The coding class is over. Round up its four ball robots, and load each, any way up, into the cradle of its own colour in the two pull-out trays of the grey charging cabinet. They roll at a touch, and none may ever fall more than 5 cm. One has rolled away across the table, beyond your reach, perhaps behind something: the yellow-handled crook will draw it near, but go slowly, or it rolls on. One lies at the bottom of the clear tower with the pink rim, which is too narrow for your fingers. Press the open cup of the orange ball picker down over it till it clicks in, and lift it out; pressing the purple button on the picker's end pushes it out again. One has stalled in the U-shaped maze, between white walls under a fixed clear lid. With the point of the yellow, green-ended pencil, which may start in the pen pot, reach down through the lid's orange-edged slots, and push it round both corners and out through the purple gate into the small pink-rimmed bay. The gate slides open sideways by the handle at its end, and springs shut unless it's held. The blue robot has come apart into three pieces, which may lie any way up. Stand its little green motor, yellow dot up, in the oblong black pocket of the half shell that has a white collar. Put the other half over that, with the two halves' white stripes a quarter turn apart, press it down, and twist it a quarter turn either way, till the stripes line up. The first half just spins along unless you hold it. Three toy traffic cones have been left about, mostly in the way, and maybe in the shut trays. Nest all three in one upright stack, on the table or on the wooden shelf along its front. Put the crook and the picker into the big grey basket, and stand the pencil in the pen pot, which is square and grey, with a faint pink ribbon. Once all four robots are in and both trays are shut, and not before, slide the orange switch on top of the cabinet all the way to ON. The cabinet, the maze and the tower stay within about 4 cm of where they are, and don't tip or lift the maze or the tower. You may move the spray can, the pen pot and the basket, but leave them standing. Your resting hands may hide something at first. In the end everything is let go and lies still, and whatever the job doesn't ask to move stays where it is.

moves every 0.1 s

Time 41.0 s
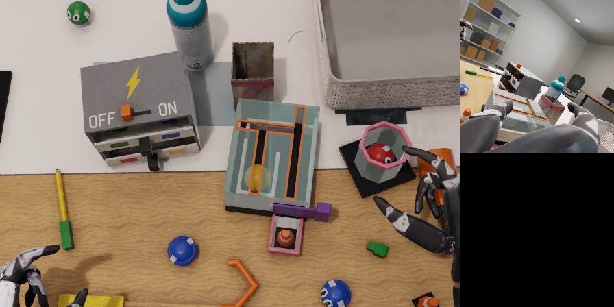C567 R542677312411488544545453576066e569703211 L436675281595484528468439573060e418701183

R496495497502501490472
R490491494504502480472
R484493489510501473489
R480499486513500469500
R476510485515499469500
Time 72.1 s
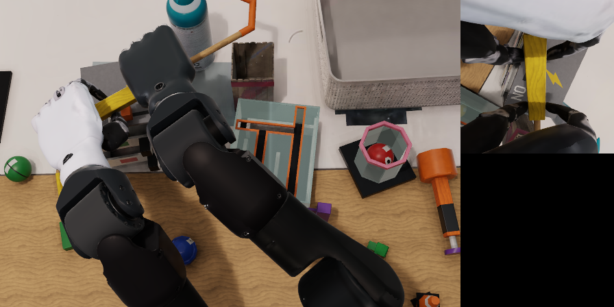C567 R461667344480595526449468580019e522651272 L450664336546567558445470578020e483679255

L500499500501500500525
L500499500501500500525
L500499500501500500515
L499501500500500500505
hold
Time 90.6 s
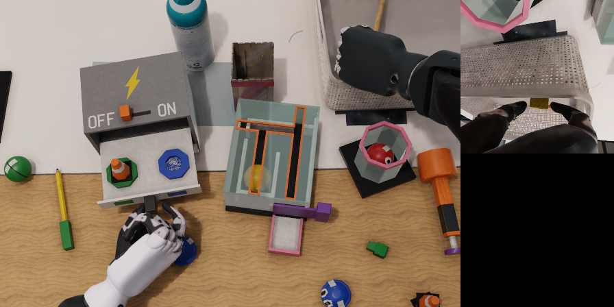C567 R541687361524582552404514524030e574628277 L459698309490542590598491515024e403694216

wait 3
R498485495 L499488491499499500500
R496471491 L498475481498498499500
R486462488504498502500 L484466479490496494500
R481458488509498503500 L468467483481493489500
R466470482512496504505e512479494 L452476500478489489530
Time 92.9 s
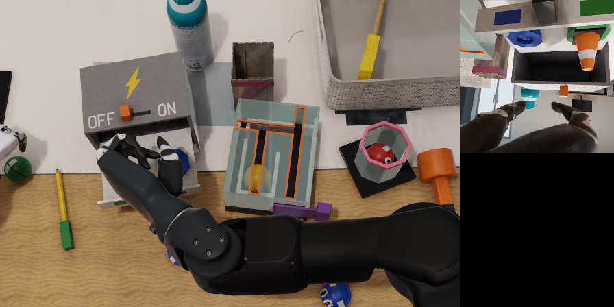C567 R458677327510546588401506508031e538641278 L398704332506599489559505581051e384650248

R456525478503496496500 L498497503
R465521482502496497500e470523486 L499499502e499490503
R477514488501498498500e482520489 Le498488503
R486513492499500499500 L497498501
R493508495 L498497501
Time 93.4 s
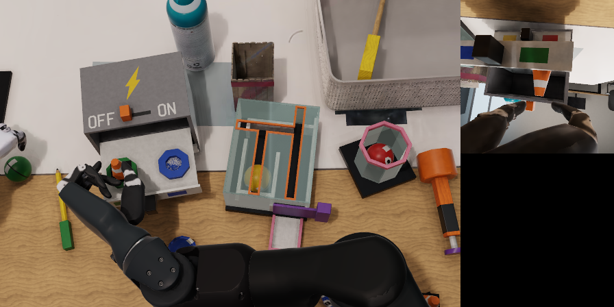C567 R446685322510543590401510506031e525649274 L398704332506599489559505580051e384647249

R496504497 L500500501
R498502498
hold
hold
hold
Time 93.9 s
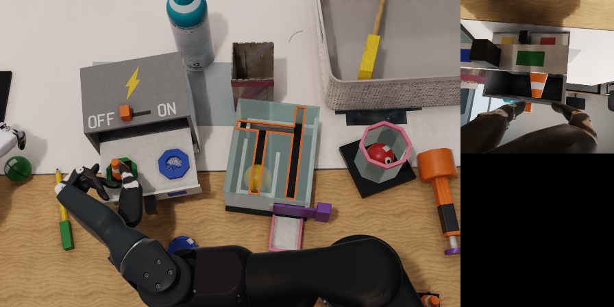C567 R446685321510543590401510506031e525649273 L398704333506599489559505580051e384647250

hold
hold
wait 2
R501505503 L500507499500500500506
R501509506 L501513499500500500506
R502511507 L501515498499500501505
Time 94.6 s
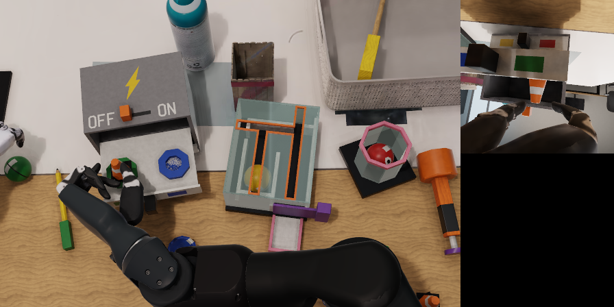C567 R446687323509543590401511505032e524651273 L397705333507599491558503581053e384647250

R502507504 L502512497
R501506503 L503510498e502497504
R500505504 L502510499e502496505
R500506504e501511496 L500511498
R500506504e501512496 L501508500
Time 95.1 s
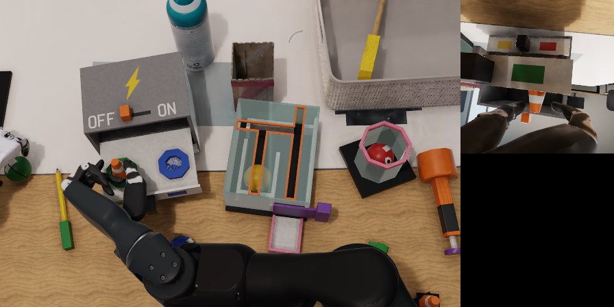C567 R446690325509542590401511505032e524653272 L397710332506599489558505581053e385647251

R501509503 L503507501
R502507503 L503508500
R501504502 L503507499
R500502501500500500471 L502505499500500500475e501496503
R500500500500500500471 L502504499500501500475e501495503
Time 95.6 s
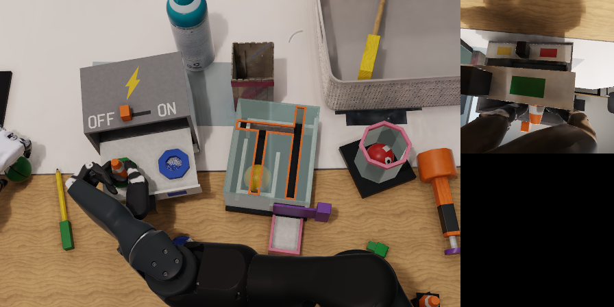C567 R446692326510543590401511505019e524656271 L398712332507599490558504581045e386648251

R500500500500500500489 L500503498499501501488
R500500500500500500494 L501501499499501501494
R500500500500500500494 L501501499499500500494
R500500500500500500494 L502501499500500500494
L501501499500500500504
hold
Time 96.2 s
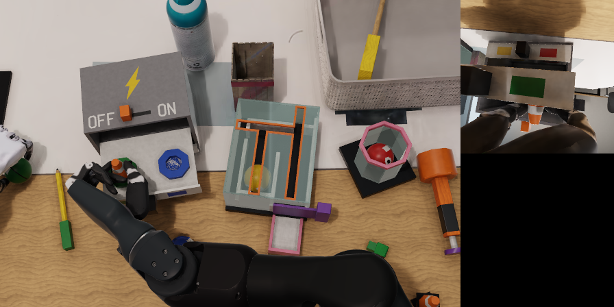C567 R446692326510543590401511505017e525655271 L398712332506599490559504581042e386647252

hold
hold
R502484500 L503489500500501501500
R506469500 L506478500500502502500
R518471496501496500490 L519478497502504504500
R532479497501494500490 L529483496504505507500
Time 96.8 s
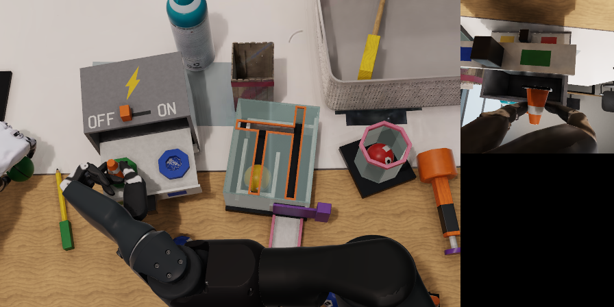C567 R448684322504543590401510500017e530651274 L402707331501600491560507580042e384644251

R542489497500494499490 L538490491503507507500
R533495500 L528494493501505504500
R532497497500498499490 L526496496503505502500
R535498492500496500490 L525497498505504503500
R538499487500494500490 L533497496505505502500
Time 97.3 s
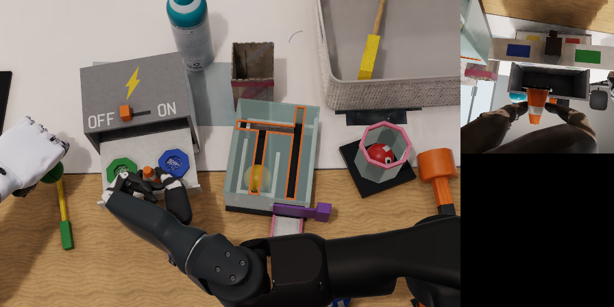C567 R463682318497544590401511491017e548647278 L416704329494600497566506575042e383643250

R531500496 L522499497503504501500
R529500495500498500490 L511501498
R532500490500496501490 L502501499
R538502486500495501490e545502493
R531502494e533503494
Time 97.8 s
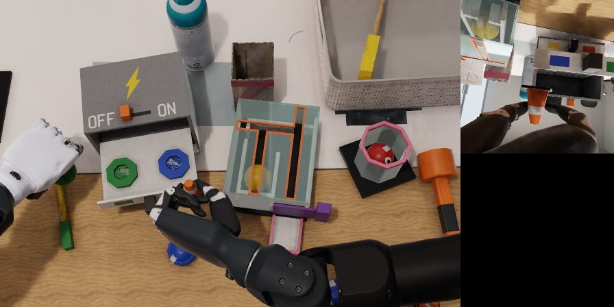C567 R476682313491543590402511485017e564646276 L420704328494600499568505573042e383643250

R531504493499499500490
R534503490500497500490
R539504486500496499490
R530504493
R529503492499498500490e531503487
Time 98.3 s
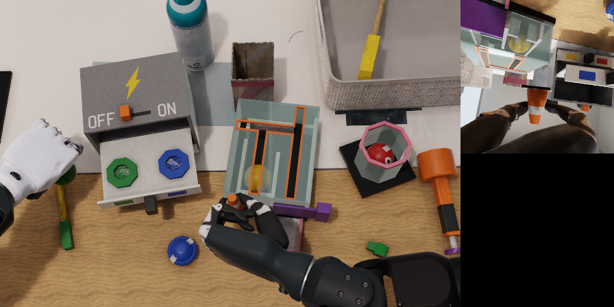C567 R489683307486543589403512479017e579645272 L420704328493600499568505573042e383643250

R532502489500496501490e537503482
R541506487499497500490
R532506493
R529504492500499500490
R532504488501496501490
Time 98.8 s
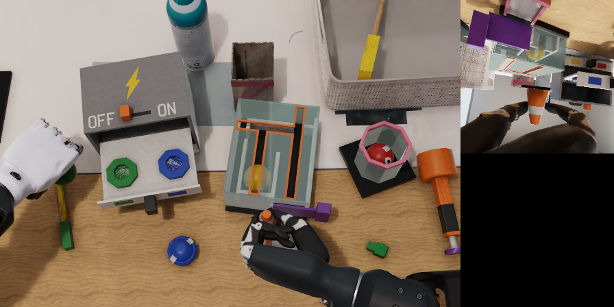C567 R501684302479542588405511472017e592645265 L420704328493600499568505573042e383643250

R539507485499496500490e539500471
R531506492e529503476
R531506493500500499490
R534507489500497499490
R540508487499497499490
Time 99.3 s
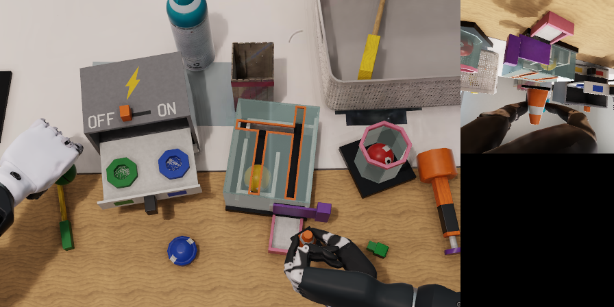C567 R515687295472543586407511465017e606645254 L420704328493600499568505573042e383643250

R531506493e524500474
R530506493500499499490e523503471
R534508489500497500490
R541511486500497499490
R531508492
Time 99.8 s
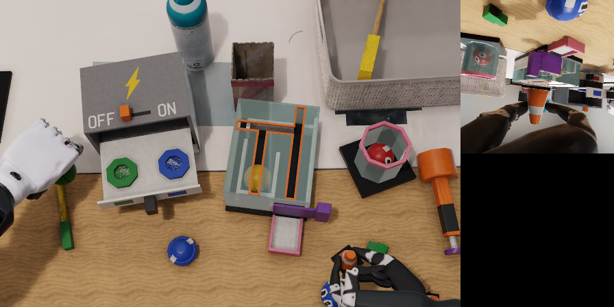C567 R529689289467542584409511459017e616643241 L420704328493600499568505573042e383643250

R530507492500499499490e516500472
R533506489500496500490e517501468
R542510487500497500490
R531509493
R529509492499499498490
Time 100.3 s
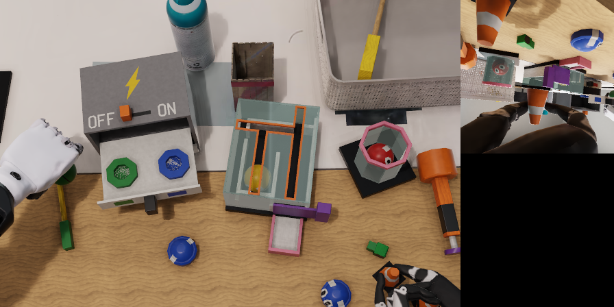C567 R541692284461542582413511453017e622642230 L420704328493600499568505573042e383643250

R528506490500496499490e509502476
R530508491500497499490e509505474
R528510492499499499490
R517508493
R514504496
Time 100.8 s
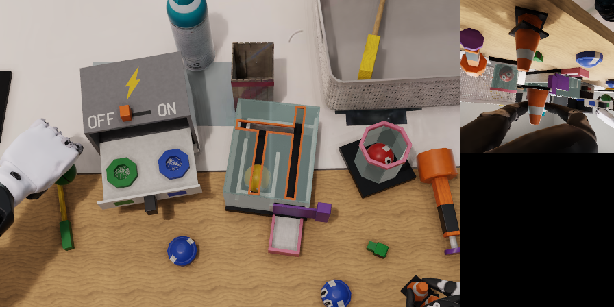C567 R551695280457543579416512448017e624643223 L420704328493600499568505573042e383643250

R512502496501499501490e503508485
R513503496500499500490e502510483
R512505496499500500490
R510507494
R509504496500499500490
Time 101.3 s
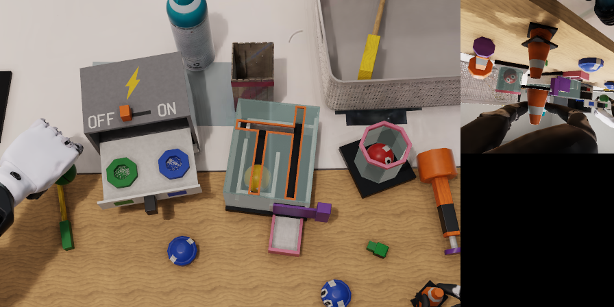C567 R556697278455543578417512446017e625645218 L420704328493600499568505573042e383643250

R508501497e500509489
R508501498500499500490e500511487
R506504498
R503505497
R501502499
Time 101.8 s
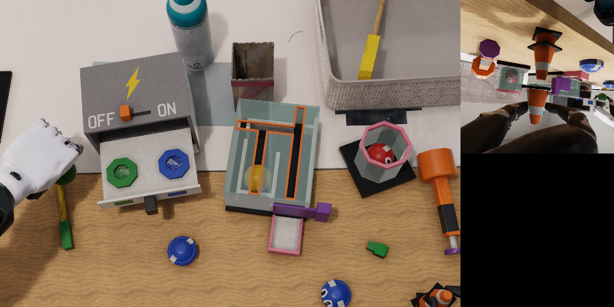C567 R558696277454542578417512445017e625648215 L420704328493600499568505573042e383643250

hold
hold
R500504499 L501486494503502501500
R500507499 L502473487506505502500
R499508499 L501469485507505502500
R499508499e496517493 L507470488507504503500
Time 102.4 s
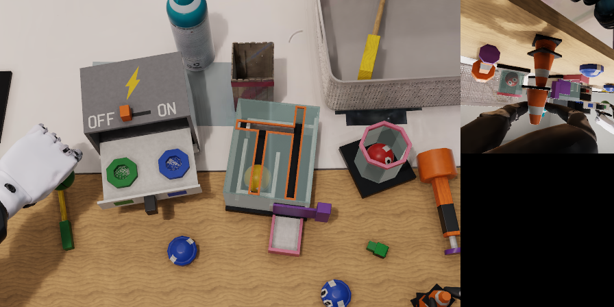C567 R558699277454542578418512445017e624650215 L422697323491599506572502570042e380639246

R499508499499499501490e495519491 L518471490506505503500
R499509499 L524474491505505502500
R499510500 L529477495505505503500
R500508501 L532481497504505504500e506508509
R500506501 L534484498504505503500e509512511
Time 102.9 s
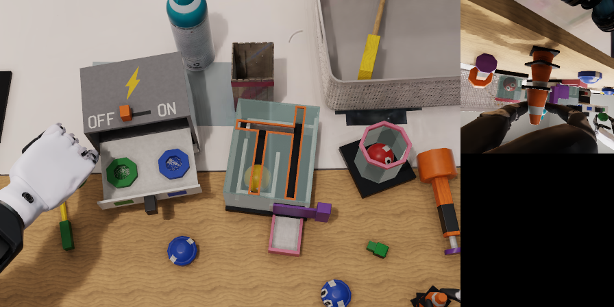C567 R558702278453543577418511444017e623656213 L433686320485598515576502565042e380637247

R499507500e495514494 L538491503503505503500
R499508500500501501490e495515493 L535499505501504505500
R499508500 L531499507501503505500
R499506499 L521496505502503502500e512515512
L511503506501502502500e508519505
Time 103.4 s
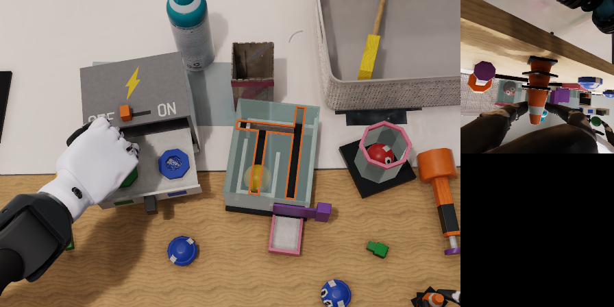C567 R558705278454543578417510445017e621660212 L445684322479596520579505561042e386642254

L505512505
L502517504498500502500
L501513504499501503500
Re498506496 L501508503
Re498506496 L501507502e503512499
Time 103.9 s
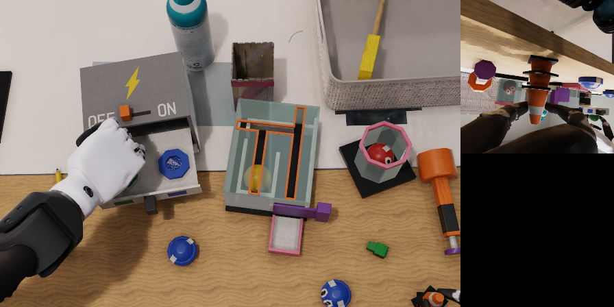C567 R558705278454542578417511445017e621660211 L446689324476595519579508561042e389647255

L501507501e503514497
L501509500
L500511499
L500508500
L500504500
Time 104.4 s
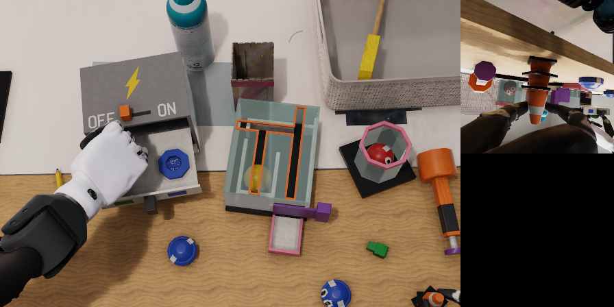C567 R558705278454542578417510445017e621661211 L446692324476595519579508560042e389651254

hold
hold
hold
hold
R500500500500499500524 L500501500500500500523
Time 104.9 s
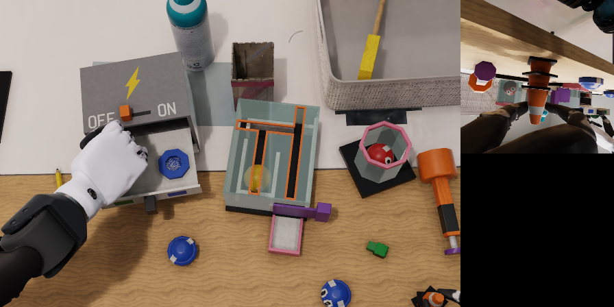C567 R558705278453542578417510445018e620661210 L446692324476595519579508561043e389651255

R500500500500499500524 L500501500500500500523
R500499501500500500514 L500501500500500500512
R500500501500500500505
R500499500
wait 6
R503486496 L503485498
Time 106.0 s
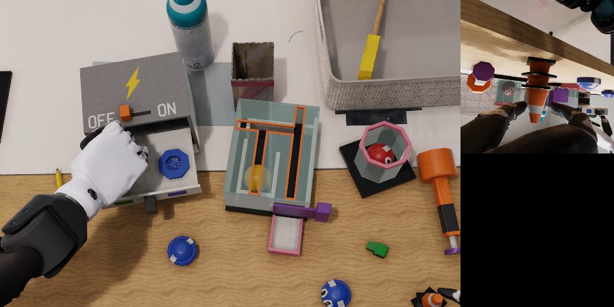C567 R557705277453542577418510444029e621661210 L446692324475595518579509561053e389651254

R505472491499501500500 L505470496
R486470495495507498500 L501469493502500492500
R465478499491511496500 L494475492504501484500
R446483500491510499524 L483489483505500476500e473512454
R440488503492509500524 L477498475506500471500e472520441
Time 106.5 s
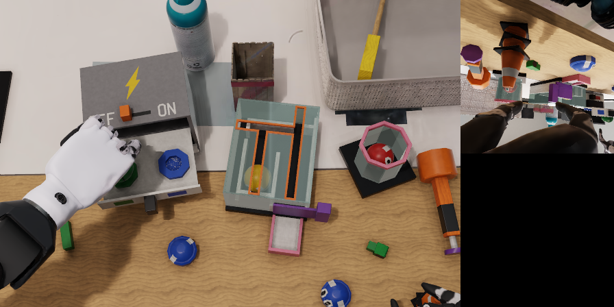C567 R546696278469555578409508459045e622656212 L447680320503596526580482557053e383650245

R436492507494509501513 L476507464505500469500
R434493509495509502500 L475514457504500470500
R433495510495509503500 L478519451505501470500
R432496510496508504500e455530554 L479522448506501470500
R432498510496508503500e449524558 L479528444506502470500e501527437
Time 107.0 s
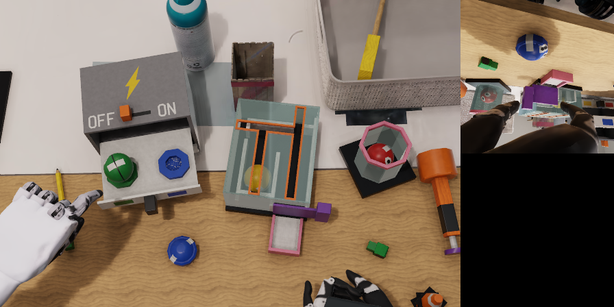C567 R520699283487565575402504480050e606673229 L439681300555574539560433544053e375659217

R434499512496509502500 L480531442507502471500e509531442
R433499512496509503500 L482529453505500476500
R432504510495509503500 L486527464503500483500
R433506509495511503500 L490517478503500489500
R433507508494512503500e422515526 L493511486502500493500
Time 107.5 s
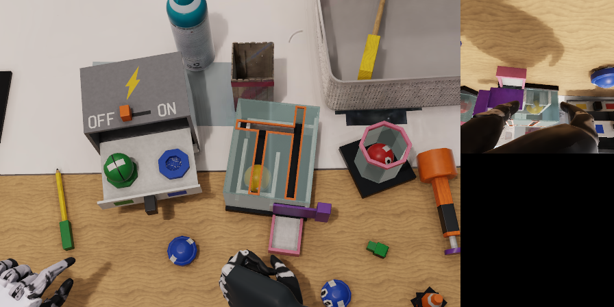C567 R493702291503571570400502502050e576685246 L432690283576548543535413535053e378669201

R434509507494512503500e423507522 L497506493500500496500
R437507510495513502500 L499503498
R448506507495511502500 Le504505495
R457505502496509503500 Le504506495
R472503501497506503500e470491510
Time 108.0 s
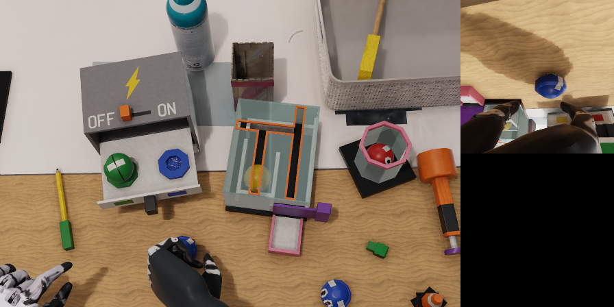C567 R470708294514578561402501521050e548688251 L431690282578545544532412534053e380671199

R481503501498505502500e481487514
R491498504
R496497503
R498498500
hold
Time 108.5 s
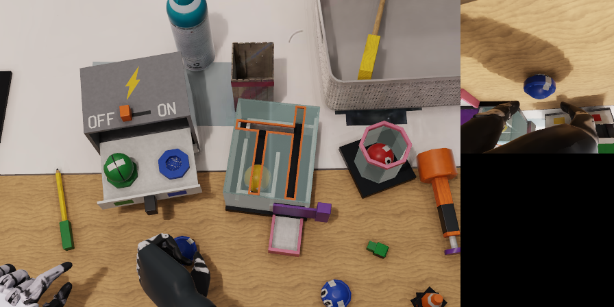C567 R468708295516578561403501524051e544685255 L431690282578546543532412535053e380672199

hold
R500506501
R501511503
R502512503
R502510503e504497504
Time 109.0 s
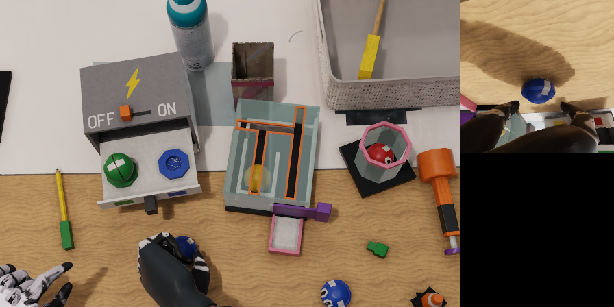C567 R468711296516578561403500525051e544685255 L431690282578546543533412535053e380672199

R502510502e503496504
R502509503
R502507505
R502505504500500500500
R502505502
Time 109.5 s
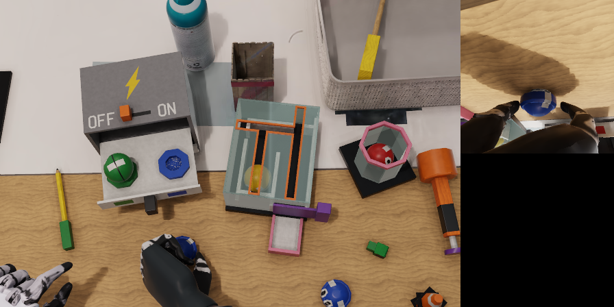C567 R468714297516578560403501524051e545685255 L431690282578546543533412535053e380672199

R502504502
R502503502500500500477
R501502501500500500477
R501501501500500500489
R501501500500500500492
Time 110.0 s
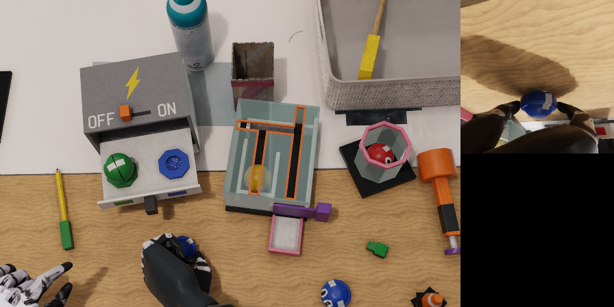C567 R468715297515578560403501524044e545685255 L431690282578546543533412535053e380672199

R501501501500500500492
R501501501500500500492
hold
hold
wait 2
R502490500498501502490
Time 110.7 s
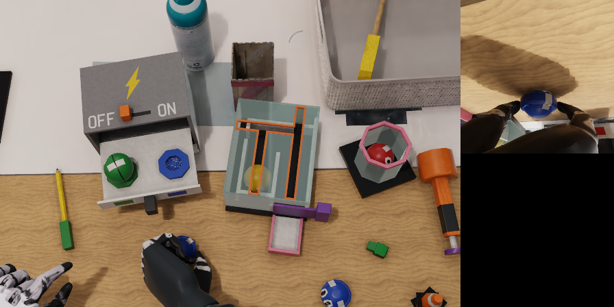C567 R468715297515579560403500524044e546685255 L431690282578546543533412535053e380672199

R502478500497502505490
R504482498492505513490
R502488496489507520490
R507495495485511524490
R509500492481512526490
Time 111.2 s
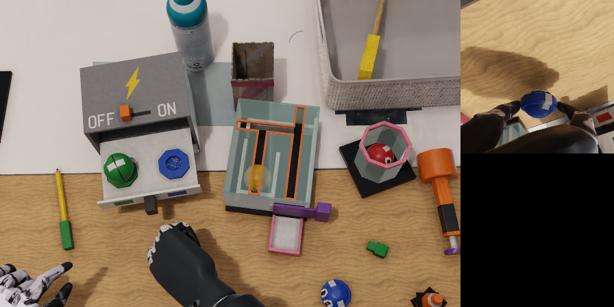C567 R470709296498590544409479537044e550688251 L431690282578546543533412535053e380672199

R510499492480512528490
R510499492481512529490
R511500492481513528490e505527456
R511500491481513528490e499527451
R510500489480513529490 L519504499501499501500
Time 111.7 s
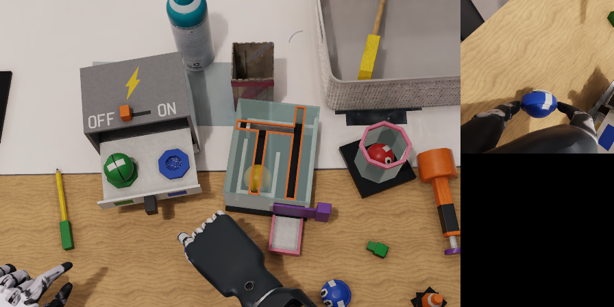C567 R475708294460589520437457564044e554698234 L432691282577547544533412535053e381673199

R506498487480512530490 L539509498502499501500
R508497490480513529490 L552509497503499500500
R510498491481513529490e480515449 L553509499503498499500e533538495
R510498490481513529490e476513447 L552507500503498499500e537538495
R509498487480513530490 L551508499502497498500
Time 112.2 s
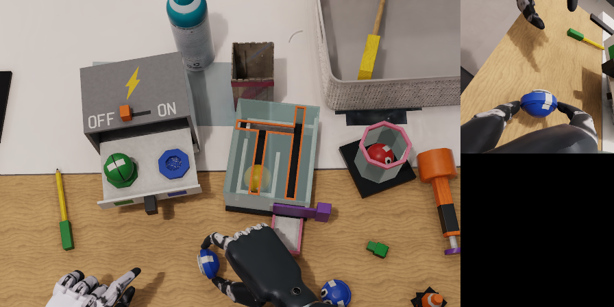C567 R479707290423563507475459588044e548705214 L455697281574548548536412532053e393687197

R509497487482512528490 L549507499502497499500
R510497489483512526490 L550508499502498499500
R508498492487509519490 L541507499502498499500
R506498495492506513490 L532506500
R504496497495504509490 L520504501
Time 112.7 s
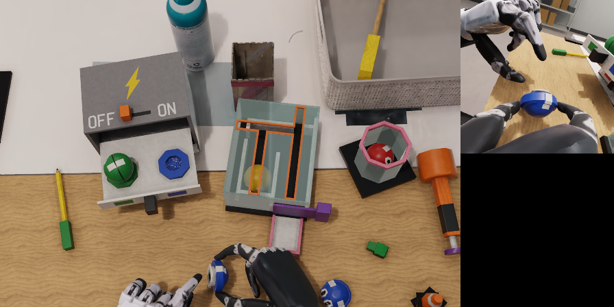C567 R483707286407536508499475597044e542706201 L474701279572547551536412531053e407698197

R503496498496504507490 L513503501e519510495
R501496499498503506490 L506501501e515508493
R500496499499502505490
R500496500
R500496500
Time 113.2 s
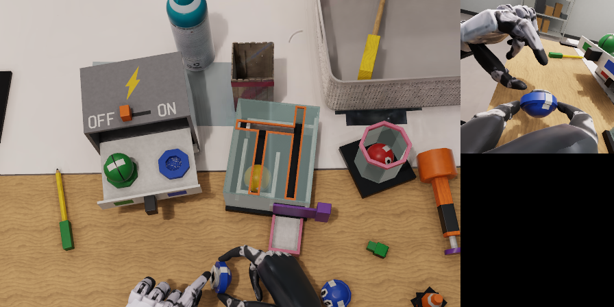C567 R484706285405531510503479598044e541706199 L476701280572546551535411530053e412700196

R499496500
R499496500
R499497500
R500497500
hold
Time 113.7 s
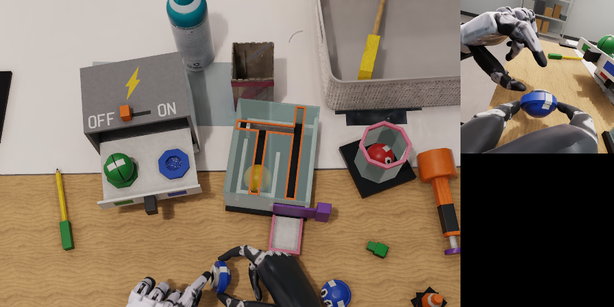C567 R484706285405530510504479598044e541706198 L476701280572546551535411530054e412700196

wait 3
L506504504501499499500
L510507507
L511505507502499498500
L509502506502499497500
L508503506
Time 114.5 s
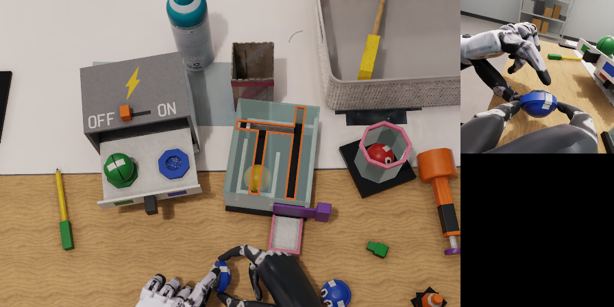C567 R484705285405530510504479598044e541706198 L480705282572545552533411531054e417702197

L507503505
L506501505502499498500e513505501
L506501505502499498500e514505501
L504501504
L503500502
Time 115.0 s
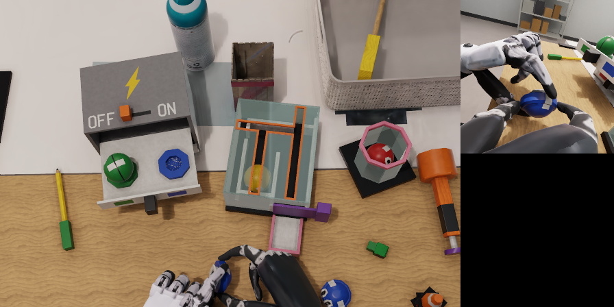C567 R484705285405530510504478598044e541706198 L482707284572544553532410531054e421704198

L502500502
L502499501
L501498501
L501497501501500499474
L501497501501500499474
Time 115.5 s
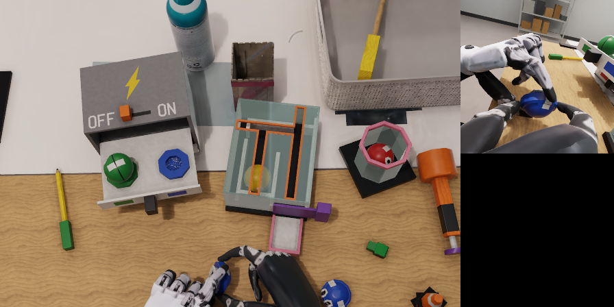C567 R484706285405530510504479598044e541706198 L483707284572544554531410531046e422704199

L501498500501500499488
L501499500500500500491
L500499500500500500492
L500499500501500500492
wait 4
R500501500499500500521
R500501500499500500521
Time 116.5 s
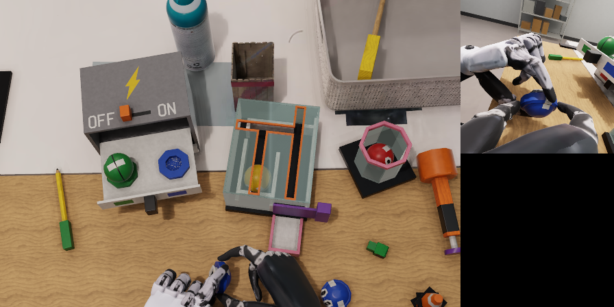C567 R484705285405530510504479598049e541706198 L483707284572543554531410530044e422704199

R500501500500500500511
hold
hold
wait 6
R514496499
R528493498
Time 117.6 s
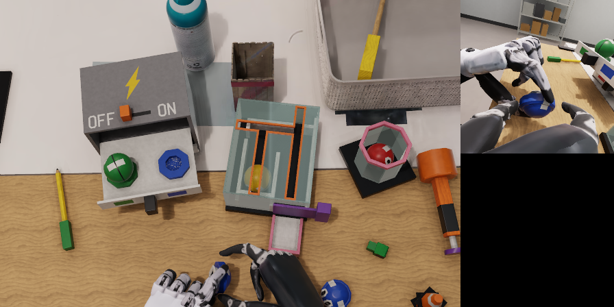C567 R486704285404528510504478598053e542706198 L483707284572543554531410530044e421704199

R542492501500503493500 L498498498501503507490
R550495503499505487500 L497497495503506515490
R553492507498507485479e515500507 L493496494506509523490
R555493510497507484479e511500513 L492496495507511526490
R553491514496508485490 L492495496507512528490
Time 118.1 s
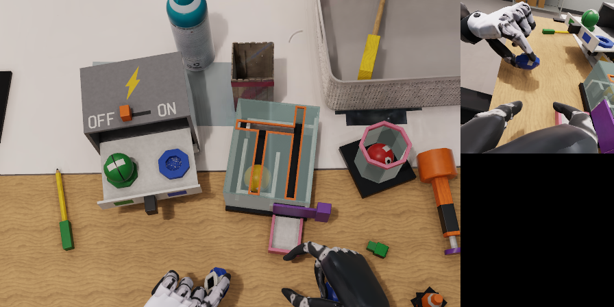C567 R509702286414548515508484598037e550706200 L481707282562561550561423517044e410699203

R552492516495507485500 L493494498508513529490
R553497518494506485500 L494494500509515529490
R555502519493507484500e518495530 L495494502509515529490
R552508519492507485500e513495527 L496495504509516528490
R547511518492505487500 L497495504509517528490
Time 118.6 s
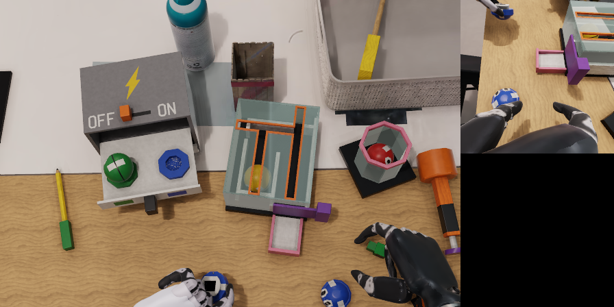C567 R534705293430570515517496599037e559705212 L480707281540579546591461489044e396687217

R537513515493503489500 L496499506509518527490
R530513512494503491500e502497513 L495500507510519526490e480459551
R519510507496502494500e490500508 L493506506509518523490e484459548
R511506505497502498500 L490510505508517521490
R502503502 L494510504505510512490
